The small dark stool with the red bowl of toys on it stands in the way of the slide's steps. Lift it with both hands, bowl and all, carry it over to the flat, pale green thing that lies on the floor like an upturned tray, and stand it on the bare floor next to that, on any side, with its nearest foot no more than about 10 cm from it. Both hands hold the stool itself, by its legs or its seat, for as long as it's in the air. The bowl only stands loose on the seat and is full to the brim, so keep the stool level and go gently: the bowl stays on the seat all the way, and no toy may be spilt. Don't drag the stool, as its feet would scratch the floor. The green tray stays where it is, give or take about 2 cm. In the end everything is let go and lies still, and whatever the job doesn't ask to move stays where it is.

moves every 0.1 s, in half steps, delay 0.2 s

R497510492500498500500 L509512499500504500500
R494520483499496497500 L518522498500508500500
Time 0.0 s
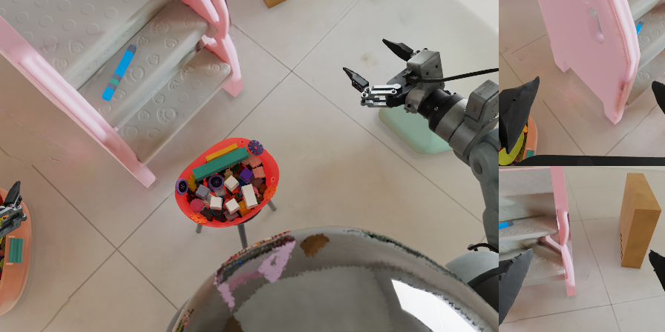C573 R544672353441529575579503561092e614679214 L390668290487558581599503513093e402626139

R491538473497494497500e528458472 L528540494498512499500
R488544465500490496500e533448470 L535548494498514499500e496464500
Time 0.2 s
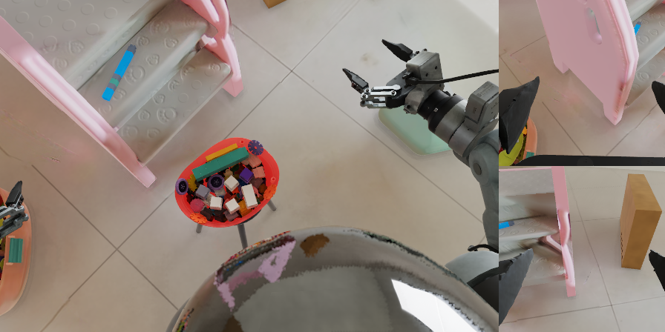C573 R544673352440529574578502562092e615678213 L392669291489557581599504511093e402625138

R487556458497488492500 L539558494498518499500e491458505
R487558456496488494500 L543562494498524499500
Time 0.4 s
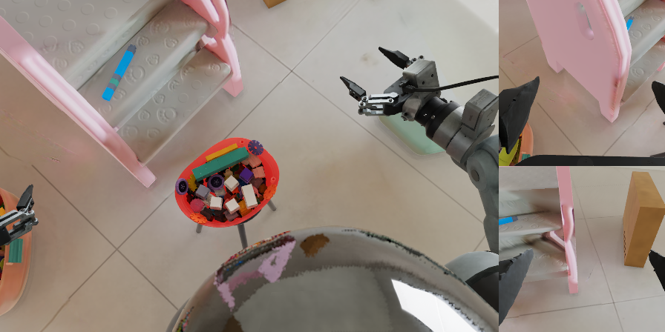C573 R542677349438530572576501565092e617673210 L396674290493557582600504505093e402623138

R485556457496486494500 L542564491496526499500
R487560456495484491500e520466487 L540562492496526499500
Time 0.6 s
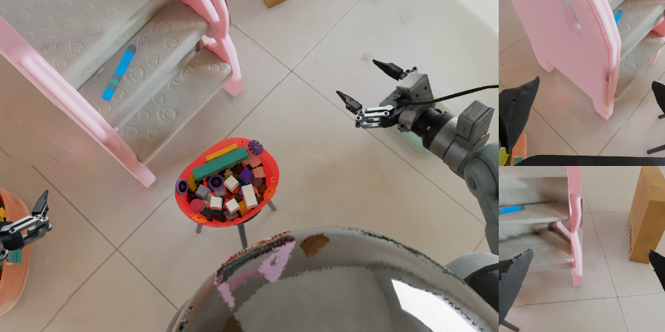C573 R541682344435532569573500568092e619669207 L401680290501557582600504496093e401619139

R485558455497484492500e523466492 L541562495496528499500
R485558455497484492500 L542564493496528499500
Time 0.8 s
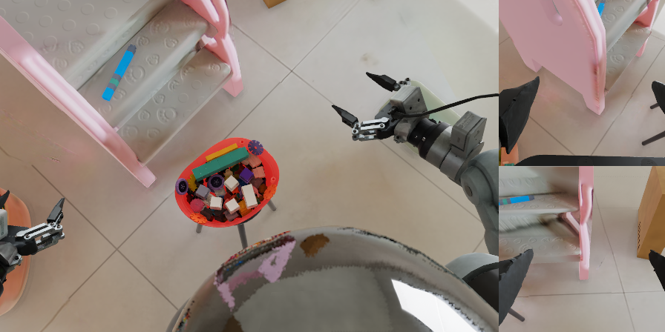C573 R540686341433534566570499571092e620667206 L404684290507558581599504489093e400618140

R485560455495482491500 L542562493498530499500
R485558457496482490500 L542562493498530499500
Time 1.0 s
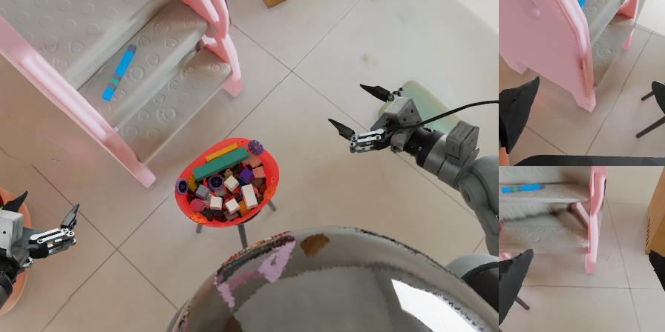C573 R538693336430537561565497576092e623663205 L410691289518558579597504476093e396617144

R485558457497482490500 L539564494497530501500
R483556457497482492500 L540564492496532500500
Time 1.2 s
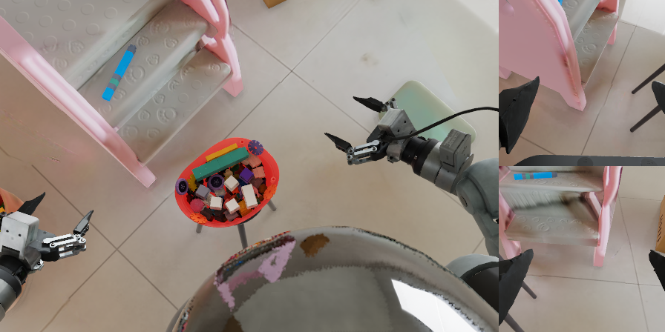C573 R536699332428540556560496580092e624661205 L415697289527558577593504465093e393617148

R485558457496482490500 L540562492496532499500
R485558457496482490500 L539562494498532499500
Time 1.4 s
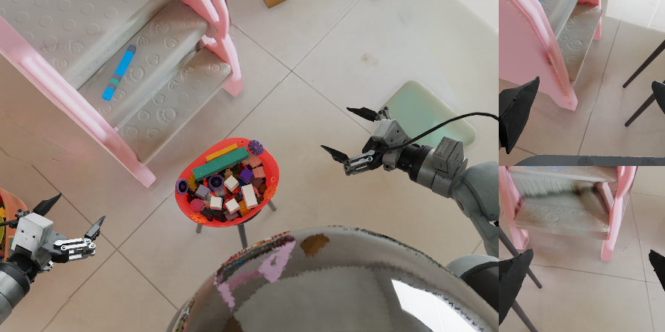C573 R534704327425543551554495584092e626659206 L420703288536559573588503453093e389617154

R483556457497480492500 L539564494497532501500
R483558457497480492500 L539564494497532501500
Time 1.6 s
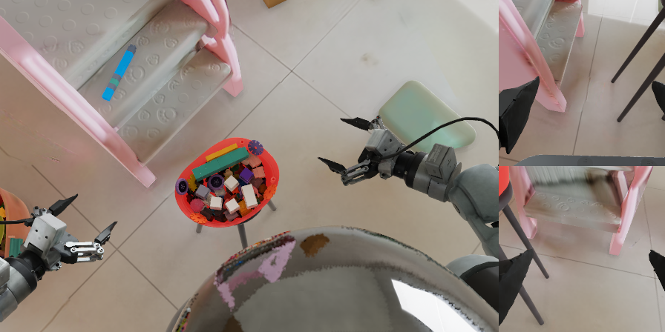C573 R533709323424546546549494587092e628658208 L424708288545558568582503443093e385617160

R482558458497482490500 L539562494497532501500
R480556458497482490500 L542562493496532500500
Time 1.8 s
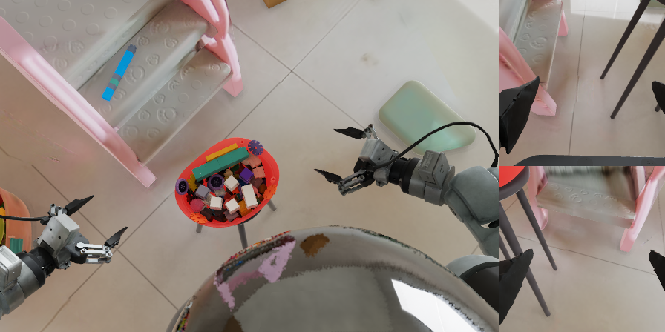C573 R531715319422549540542493590092e629657210 L429714288552559562575503434093e381618168

R480554458497482492500 L541560495496530500500
R479556460497484492500 L541560495497528501500
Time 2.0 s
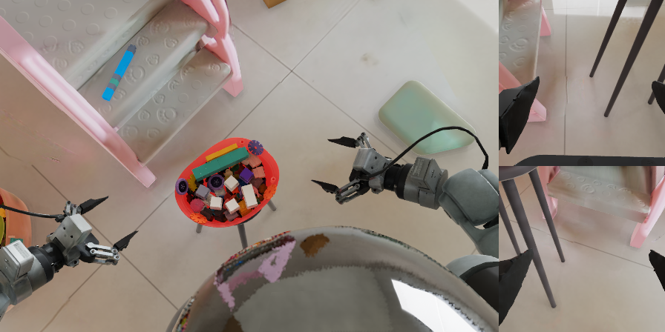C573 R530719316422551536538492592092e630657211 L433719288557559557569503427093e378619174

R479556461497484492500 L541562495498528499500e482504605
R477554461497484492500 L543560495498526499500e486502611
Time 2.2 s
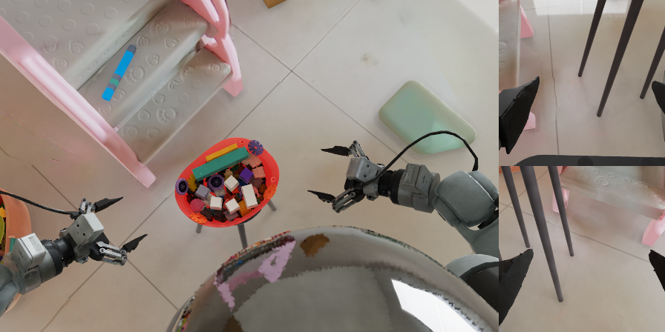C573 R527726310421554530530492595092e631657215 L439726287564560548558502419093e375620186

R479550466498486493500 L532556500499522504500
R479542472498490495500 L530546499499518502500
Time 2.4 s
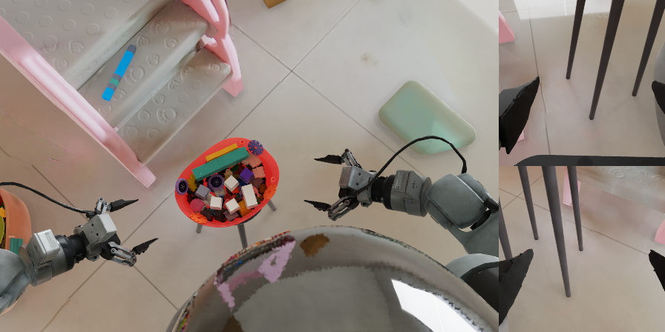C573 R525732307421557525525492597092e632658217 L444731287570559541550502413093e374621196

R487528484499494497500 L520530499497512501500
R487522489499496497500 L513526499497508501500
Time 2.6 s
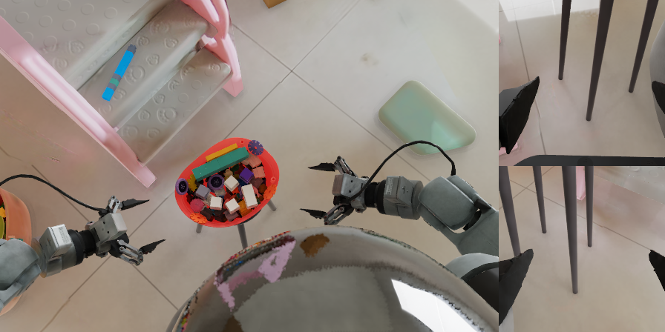C573 R523736303422558521521493598092e632659219 L448736287572559536544502410093e374622204

R489522489499496497500 L515522500500508500500e504498549
R487520489499496497500 L518520498500508500500e505496552
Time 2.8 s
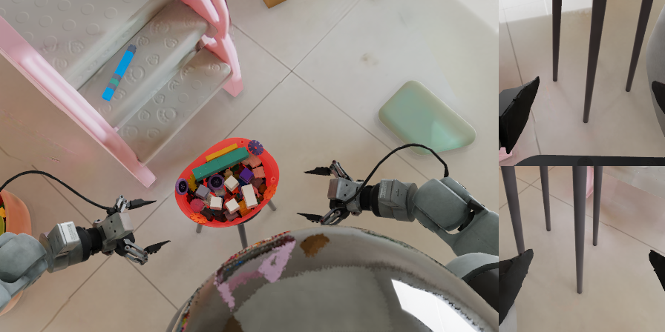C573 R521738302422559520519493598092e631660220 L449738287573560534541501409093e374623208

R494514493 L506514500
R493510497500498500500 L506512502
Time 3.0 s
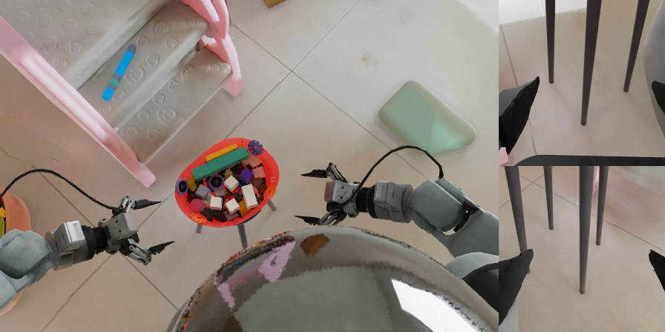C573 R520739301422559519518493598092e631661221 L451739287574560532539501408093e374623212

R492512499 L507510503500502500500
R493512497501498498500 L511510500500504500500e505498532
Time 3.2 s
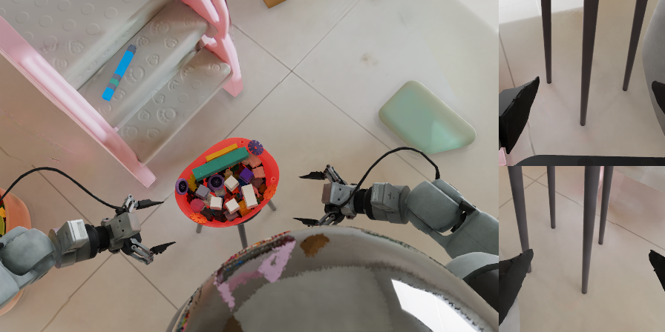C573 R519741300422560518517493598092e631662221 L452741287574560531538502407093e375623215

R493510497 L508510501e505494532
R492508499500498500500 L508510501499504502500
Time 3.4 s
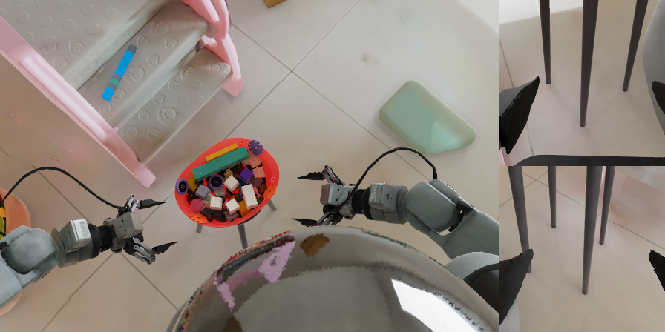C573 R519742300422560517517493598092e631662222 L453741287574560530537501407093e375623216

R489508500 L507508503
R494506500499498497500 L505504504
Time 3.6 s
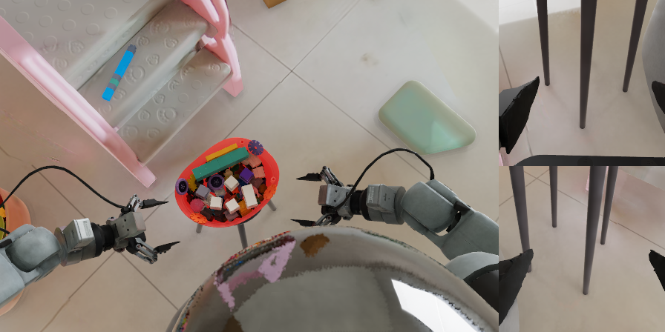C573 R518743300422560517516493598092e630663222 L454743287574560529535502406093e375623220

R496502499
hold
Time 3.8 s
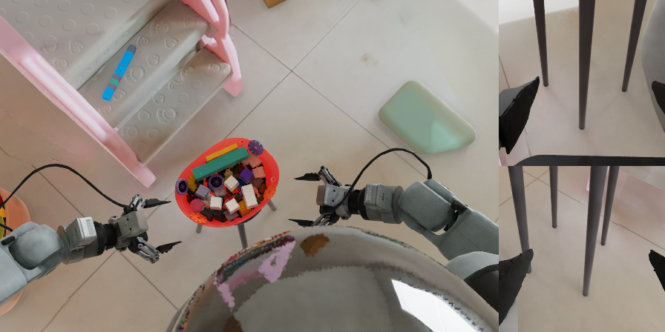C573 R517743300422561517516493599092e630664223 L455743288575560528534502406093e376623221

hold
hold
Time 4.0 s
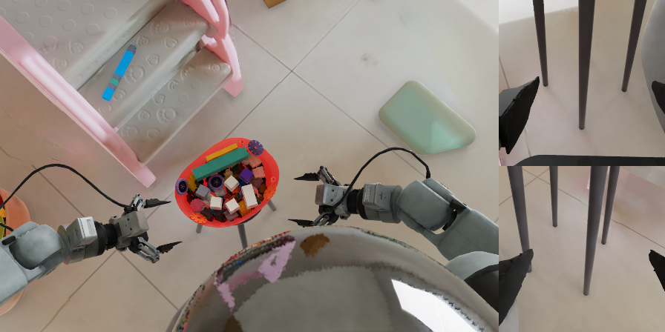C573 R517743300422561516515493599092e630664223 L455743288575560528535502406093e376623221

hold
R487508506 L512506507501502498500
R473514509 L525512514
R463520513 L535516520501500496500
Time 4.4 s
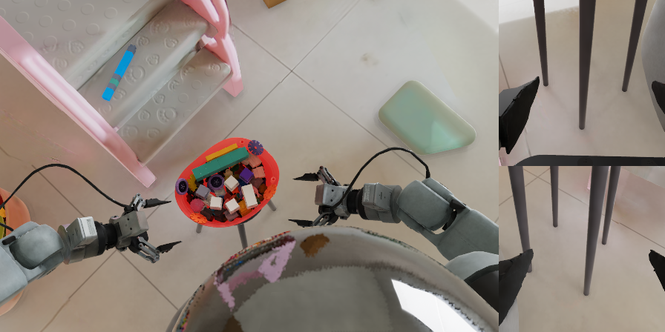C573 R517743300423561516515493599092e630665224 L455743288575560528535501406093e376623222

R455524515 L539518522500500496500
R455524516501502503489 L539518520500502496489e518516552
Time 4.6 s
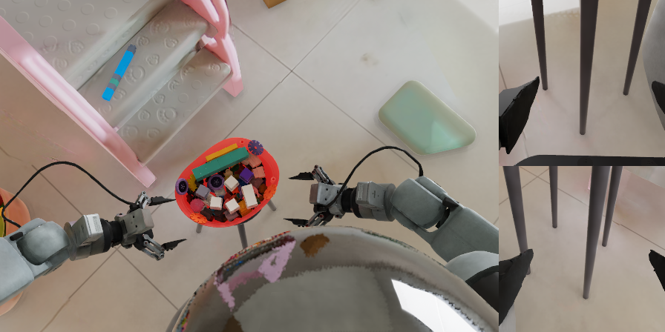C573 R514745301423561516514493599092e628667225 L458745290575559528534502406093e377625225

R460522514501500503489 L535516520501502496489e519512550
R472518510500500500492 L522514509501500498491
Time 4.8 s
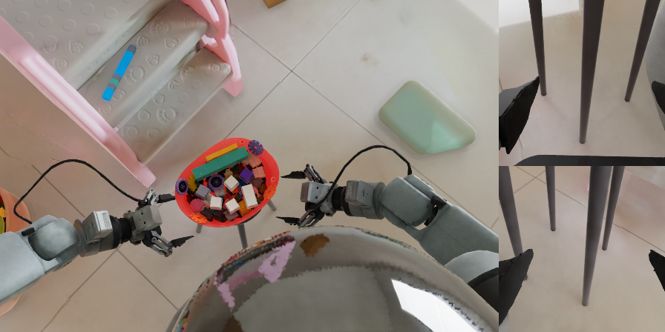C573 R508748303422561516515492599090e625672228 L464747293577558528534501406091e379628230

R477514508500502500483 L517512505501500498482
R479512505499502502485 L517510505501500498485
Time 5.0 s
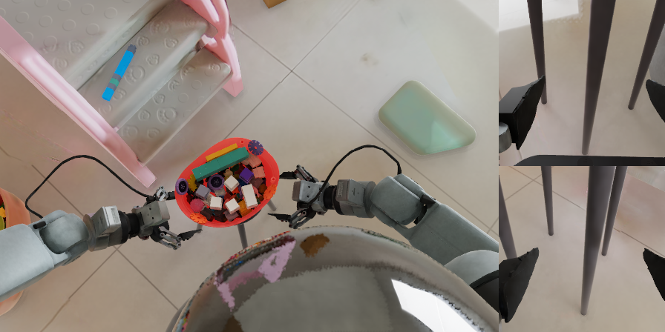C573 R506749304422561516514492599083e623675229 L466748294577557528534501406084e380628233

R481512505498500499488 L519508507501500498489
R484510507500500500495 L513506505e511500526
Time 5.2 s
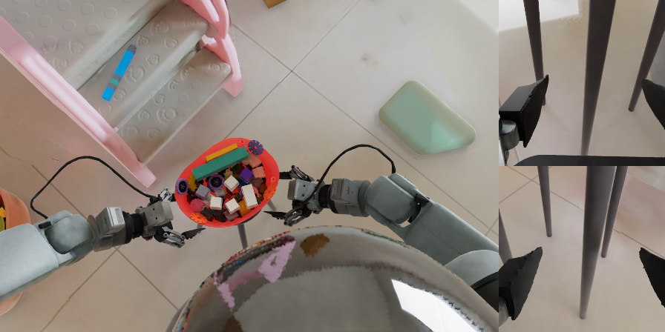C573 R503751304422560516515493599072e621677230 L468749295578556528534501406071e381630235

R488504504 L507502503e509494525
R491506501500502500487 L506504502500502500487
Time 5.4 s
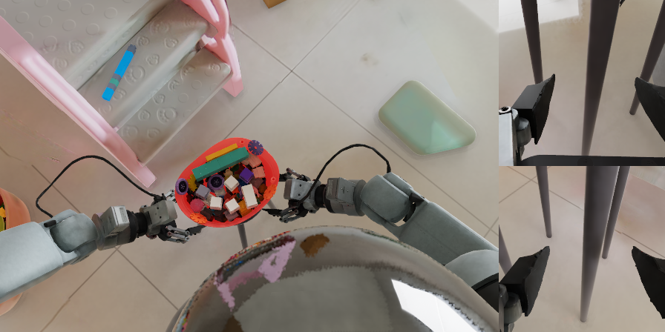C573 R502751305422561516514493599068e620678230 L469750295578556529534501406068e382630237

R490506504500502500487 L507504503500500500487
R486506503500500500490 L512506503500500500490
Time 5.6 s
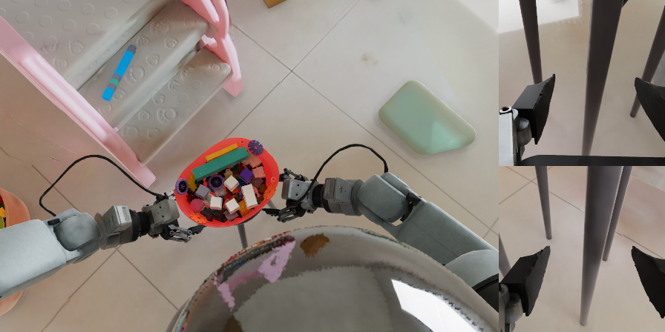C573 R501752305422561516515492599065e619679231 L470750296578556529534501406065e383630239

R488508504 L512504503
R493504502 L508502501
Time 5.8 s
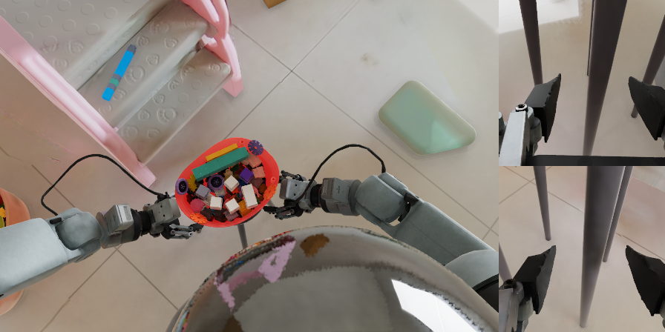C573 R499753305422561516514492599056e619680231 L471751296578556529534501406056e383631240

Le504496510
Le503496508
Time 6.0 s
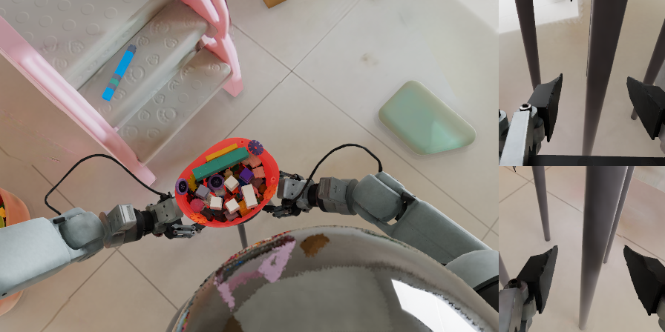C573 R498753305422561516514492599055e618681231 L472751296578556528534501406055e383631241

hold
hold
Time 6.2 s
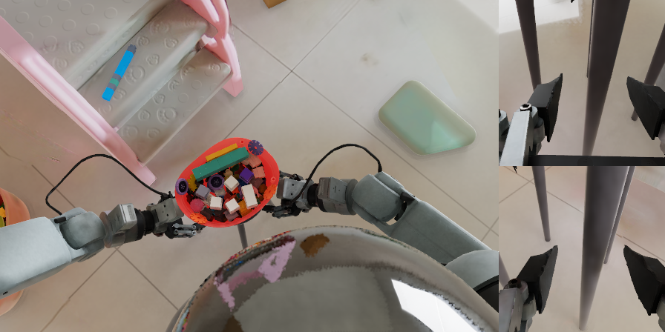C573 R498753305422561516514492599055e618681231 L472751296578556528534501406055e384631241

hold
R500502500500502500460 L498500499500500500460
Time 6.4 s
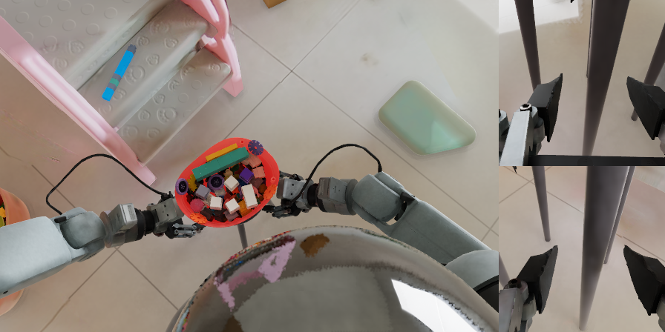C573 R498753305422561516514492599055e618681231 L472751296578556528534501406055e384631242

R500502500500500500460 L498500499500500500460
R500500500499500502460 L498500499500500500460
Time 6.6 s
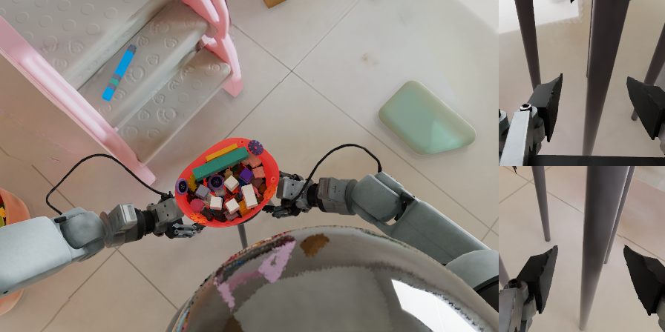C573 R498753305422561516515492599051e618681231 L472751296578556528534501406050e384631242

R500500500500500500472 L498500499500500500473
R500498500500500500485 L500500500500500500485
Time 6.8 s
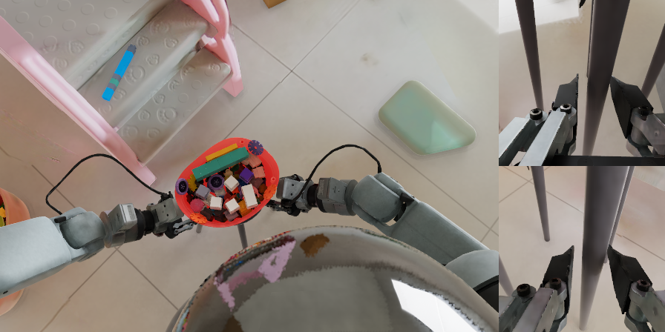C573 R498753305422561516515492599016e618681231 L472751296578556528534501406016e384631242

R500498500500500500487 L499500502500500500485
R500498500500500500487 L499500502500500500485
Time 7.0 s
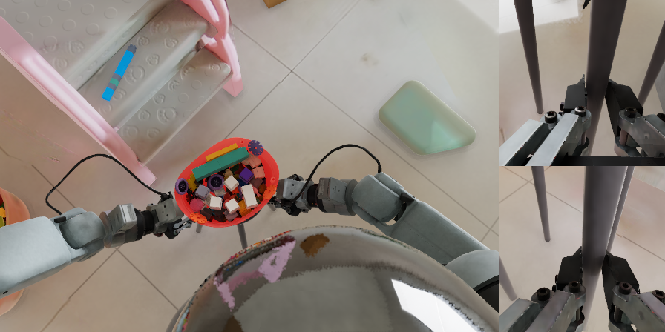C573 R498753305422561516515493599014e618681231 L472751296578556528534501406016e384631242

R500498500500500500487
R500492500 L500492500
R500486500 L499486502
R499472502 L499472502
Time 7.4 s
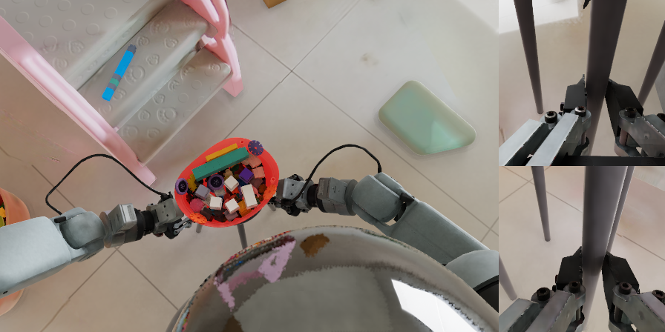C573 R498753305422561516515493599014e618681231 L472751296578556528533501406016e384630242

R500462504 L500462504
R500460506 L500460506
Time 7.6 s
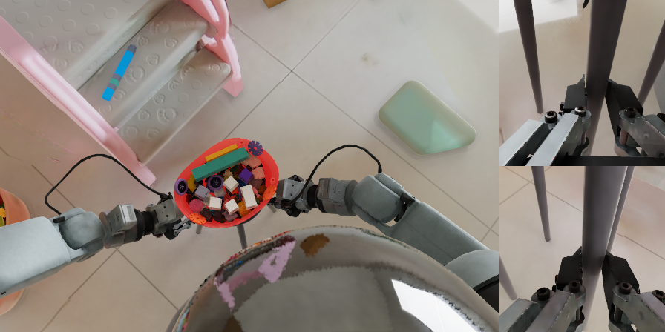C573 R498752305422561516515493599014e618680231 L472750295578556528533500406016e383629241

R500462504 L500462504
R500470504 L500470504
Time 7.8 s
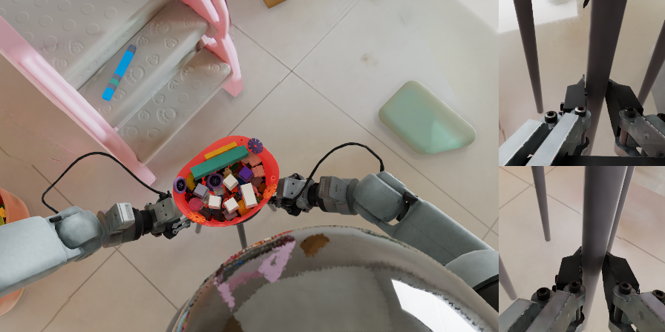C573 R498749305422561516515493599014e619680231 L472746296578556528533500406016e383627240

R500476504 L500476504
R500486504 L500486504
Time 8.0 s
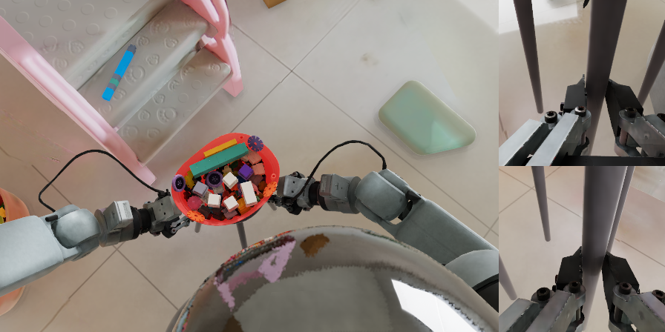C573 R498745305422561516515493599014e620679231 L472743296578556528533501406016e382624239

R500492504 L500492504
R501496503 L500496504
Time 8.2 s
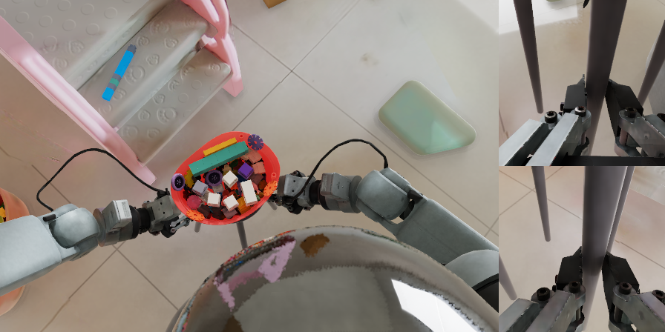C573 R498744305422561516515493599014e620678231 L472742296578556528533500406016e381624238

R500496504 L500496504
R500496504 L499496504
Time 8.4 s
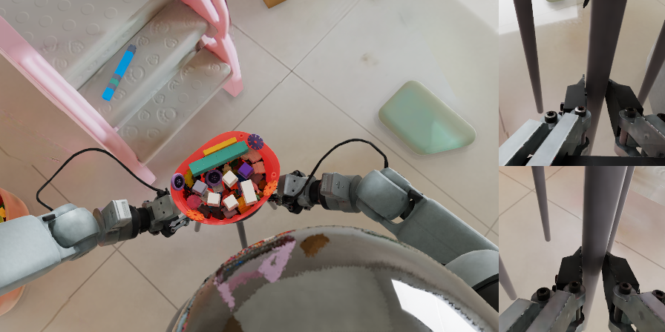C573 R498744305422561516515493599014e620678231 L472742296578556528533500406016e381623238

R500496504 L499496504
R499496504 L499496504
R500496504 L500496504
R503496510 L502496512
R506496517 L506496517
R514498529 L514496529
R518498537 L518498535
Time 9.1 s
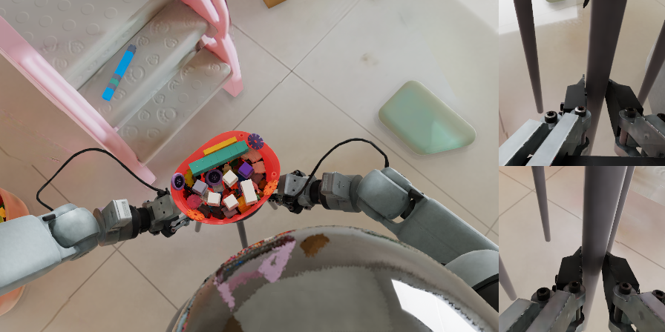C573 R499744306422561516515493599014e620678231 L473741297578556528533500406016e382624239

R527498545502498501490 L526498543502496501490
R531498551 L533496547
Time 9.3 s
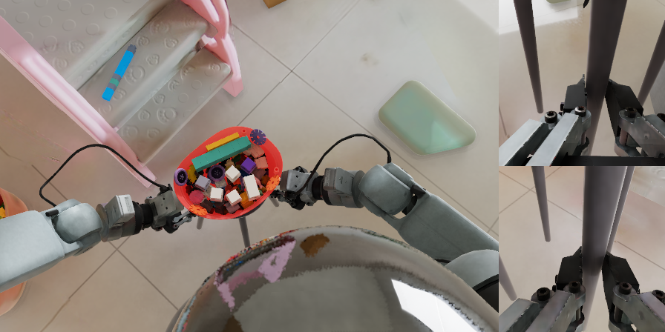C573 R501744309422561516515493599014e621678233 L475742299578556528534500406016e383624241

R541498555500496500490 L540496550
R544496556 L544496552503496499490
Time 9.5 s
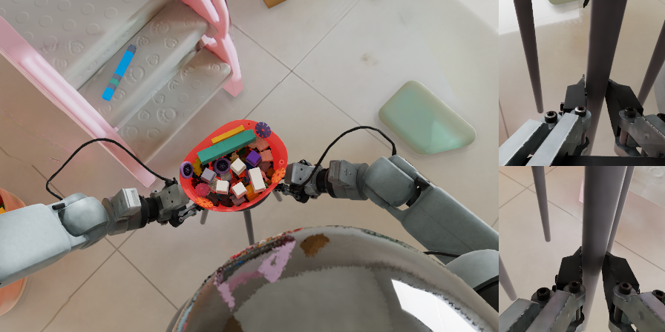C573 R504744313422561515514493599014e621678236 L478742303577557529535500406016e384625244

R549498556502496501490 L549496550
R550498552 L551498546501494498490e532504549
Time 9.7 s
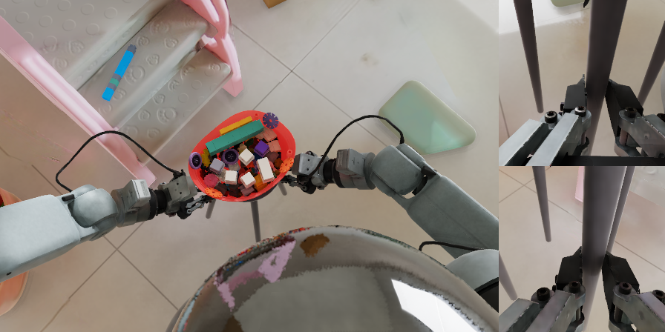C573 R508743318422561513512494599014e622677239 L482741308577556530536501407016e387626248

R553498551500496500490 L553496545e536502551
R554498549501496498490 L555496541502496501490
